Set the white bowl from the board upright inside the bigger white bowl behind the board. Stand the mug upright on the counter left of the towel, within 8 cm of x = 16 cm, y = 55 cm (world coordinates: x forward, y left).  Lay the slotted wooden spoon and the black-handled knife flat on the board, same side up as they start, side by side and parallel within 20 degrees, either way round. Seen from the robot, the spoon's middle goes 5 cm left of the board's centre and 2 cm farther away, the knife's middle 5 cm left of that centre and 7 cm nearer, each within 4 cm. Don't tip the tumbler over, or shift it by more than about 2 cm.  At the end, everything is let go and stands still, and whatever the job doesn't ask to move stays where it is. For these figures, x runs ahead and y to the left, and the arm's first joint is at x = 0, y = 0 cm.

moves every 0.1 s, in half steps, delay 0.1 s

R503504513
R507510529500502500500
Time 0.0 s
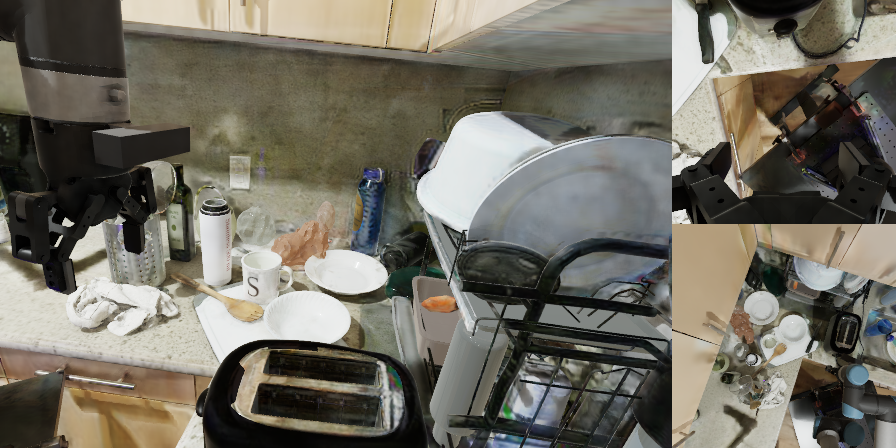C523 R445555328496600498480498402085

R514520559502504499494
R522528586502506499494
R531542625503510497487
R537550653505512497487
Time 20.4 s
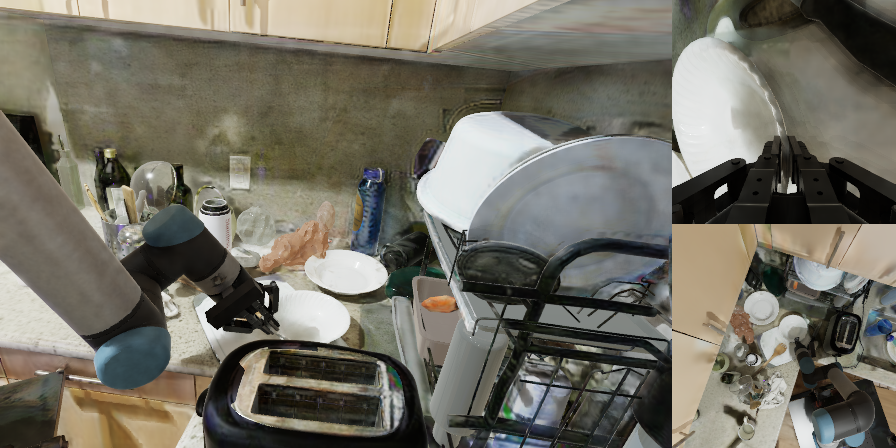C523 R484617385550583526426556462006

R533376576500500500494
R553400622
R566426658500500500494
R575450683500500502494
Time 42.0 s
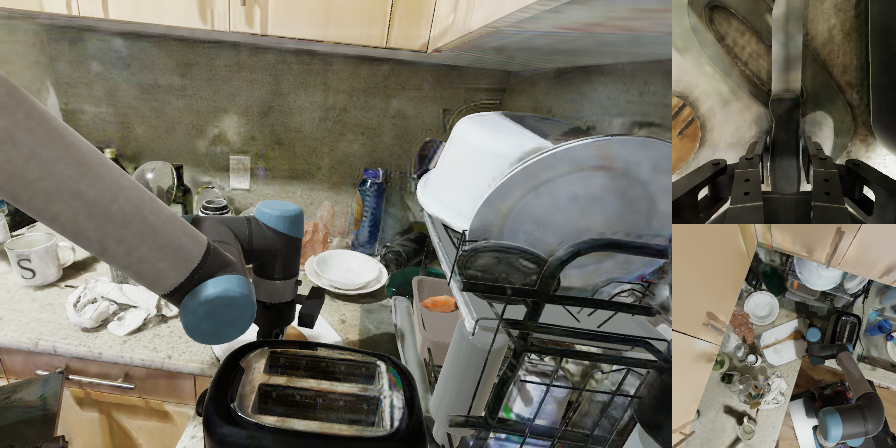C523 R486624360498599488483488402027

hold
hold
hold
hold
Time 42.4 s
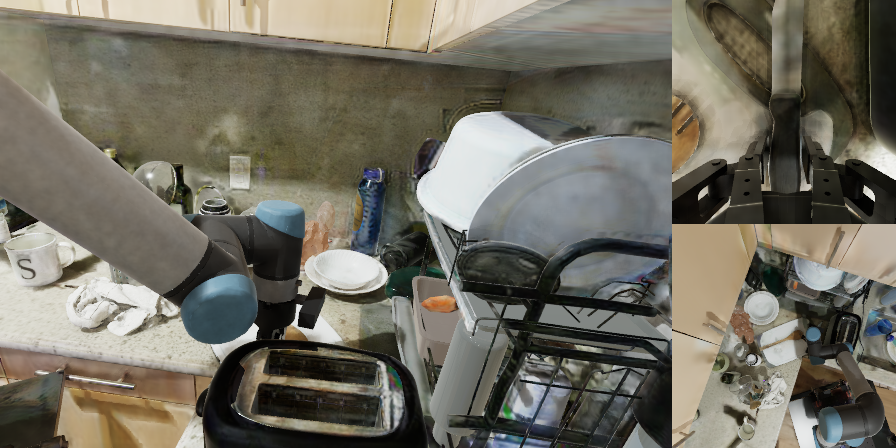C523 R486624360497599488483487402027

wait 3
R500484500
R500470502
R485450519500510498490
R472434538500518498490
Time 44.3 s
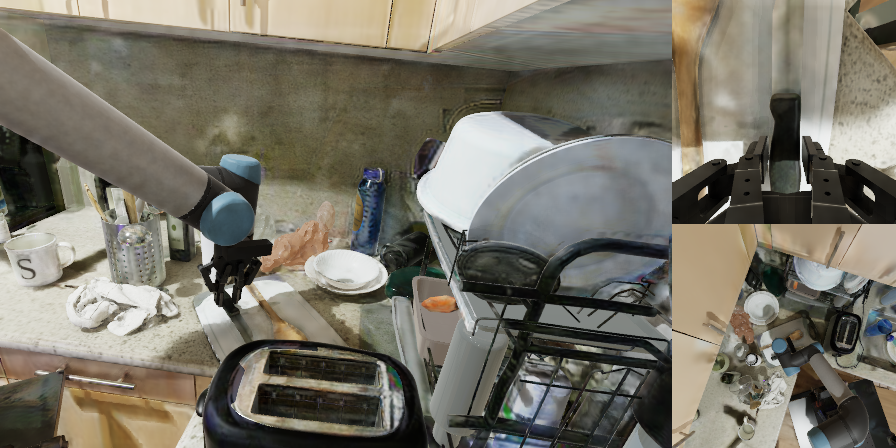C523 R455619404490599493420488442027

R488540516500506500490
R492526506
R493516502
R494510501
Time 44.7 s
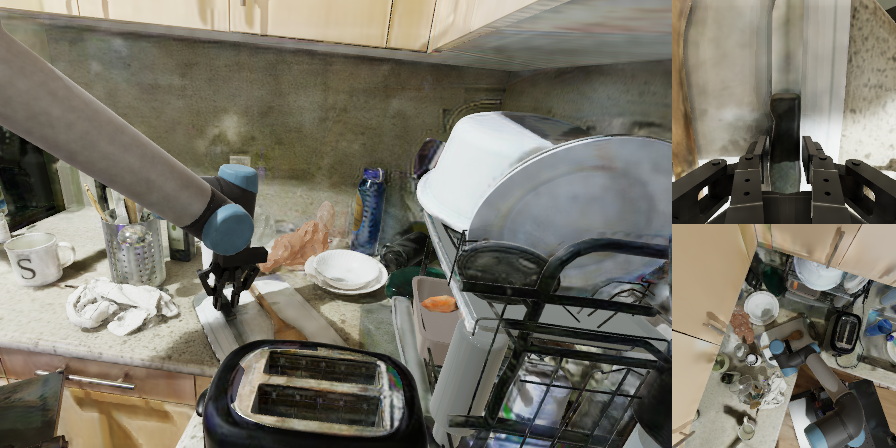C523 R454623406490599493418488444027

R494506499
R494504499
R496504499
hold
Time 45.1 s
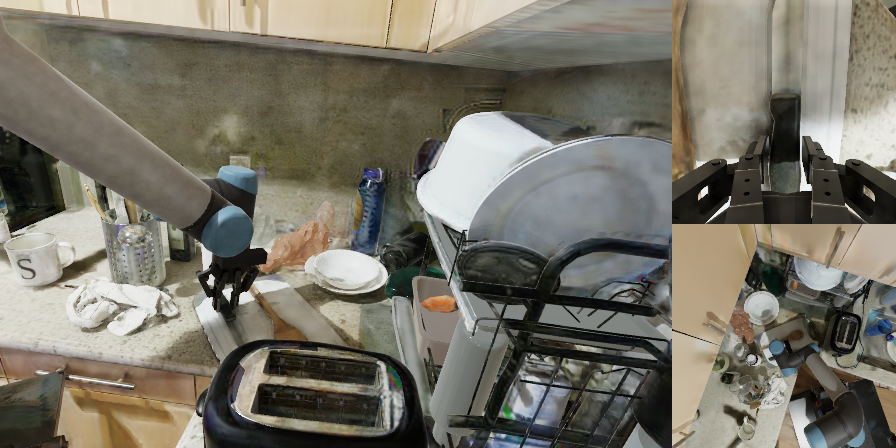C523 R453623406490599493418488444027

hold
hold
hold
hold
R500498500500500500514
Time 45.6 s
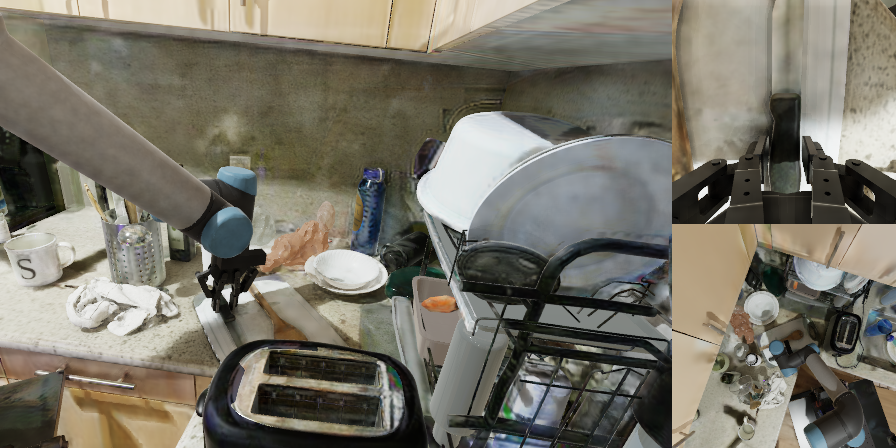C523 R453624406490599493418488444027

R500498500500500500512
R500498500500500500512
R500498500500500500512
R500498500500500500511
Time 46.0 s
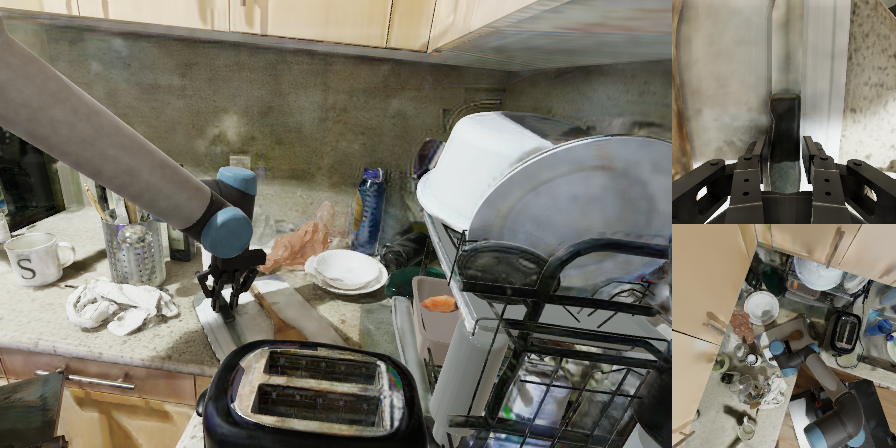C523 R453624405490599493418488444040

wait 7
R502484500
R502470500
R500438498
R499408496
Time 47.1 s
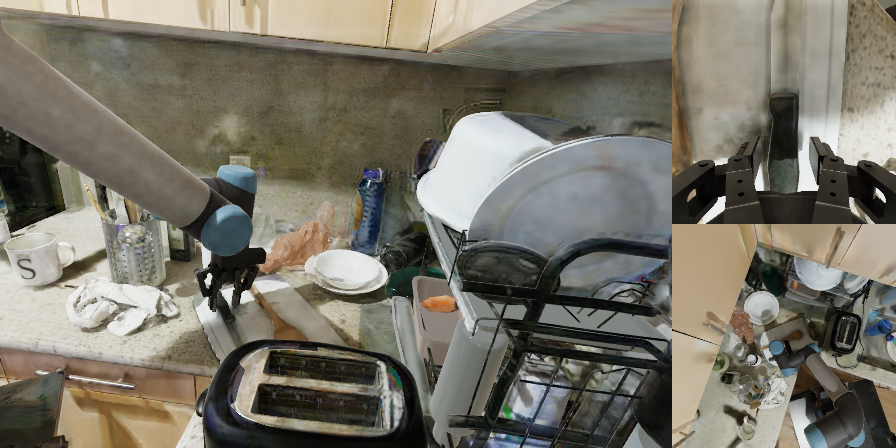C523 R453622405490599493418488444039

R491372485500500500516
R484346473500500500516
R478338464500500500532
R474340455500500500532
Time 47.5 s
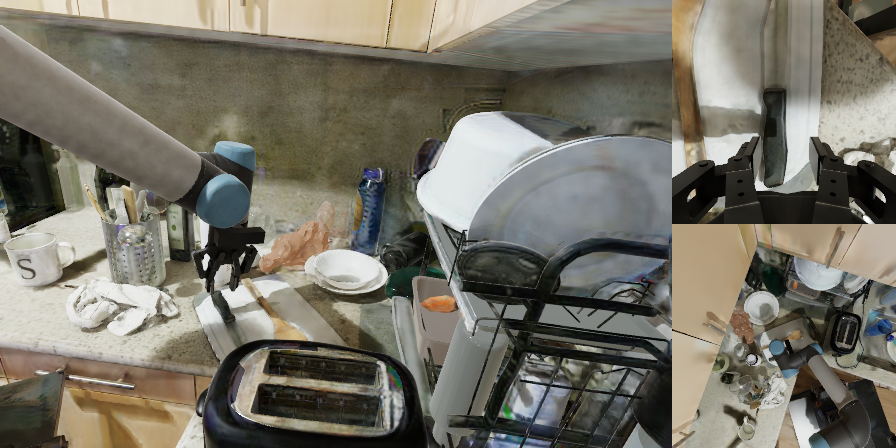C523 R452609404490599493418488444045

R474358455500500500531
R476376457500500500526
R480404464500500500519
R484428471500500500514
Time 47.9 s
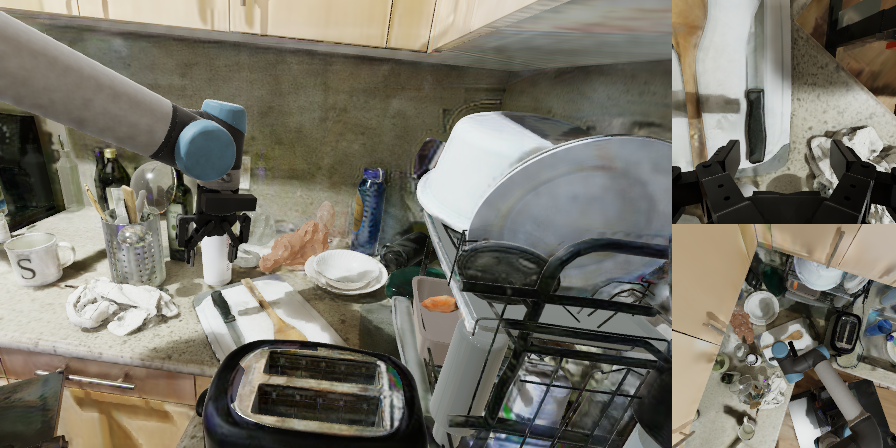C523 R448590398490599493418487444078

R490454481500500500507
R497472489
R499484494
R501492496
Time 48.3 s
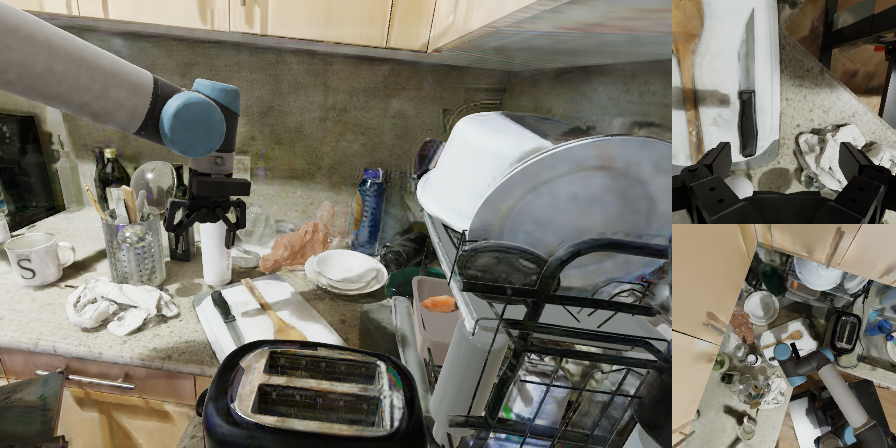C523 R447584396489599493418487444085

R503496497
hold
hold
hold
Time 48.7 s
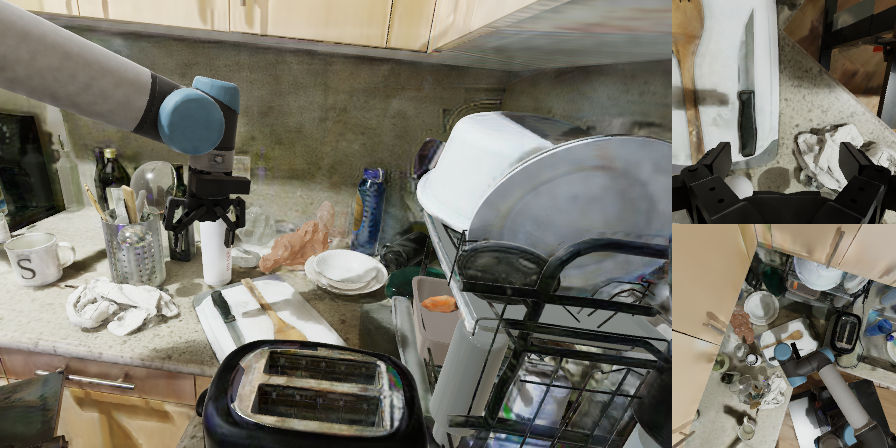C523 R447584396490599493418487444085

hold
hold
hold
hold
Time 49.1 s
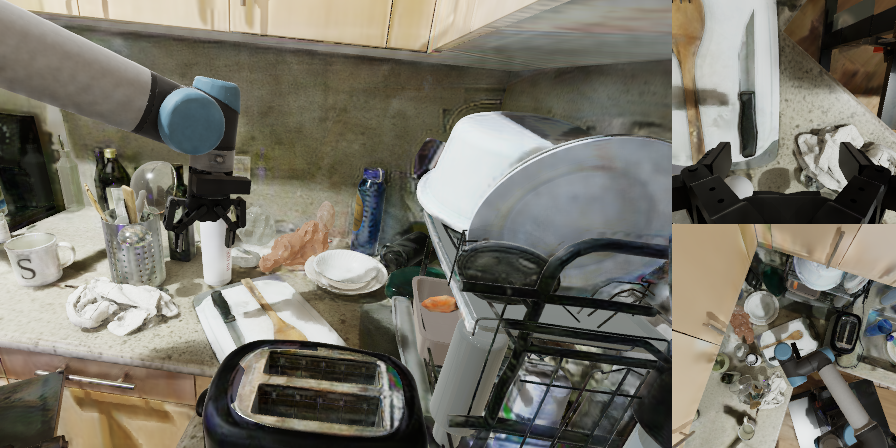C523 R447584396490599493418487444085

hold
hold
hold
hold
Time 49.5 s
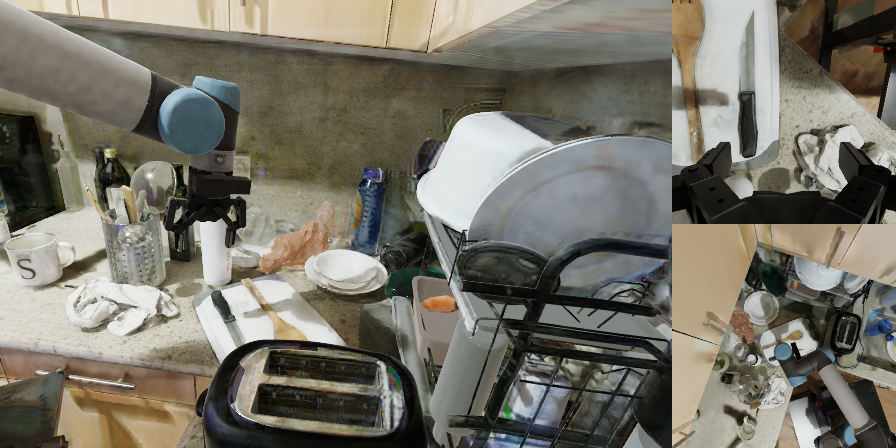C523 R447584396490599493418487444085

hold
hold
hold
hold
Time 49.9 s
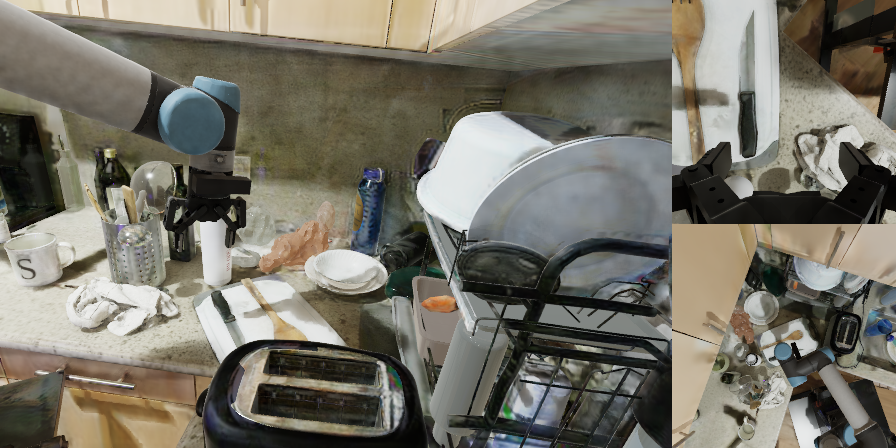C523 R447584396490599493418487444085

done
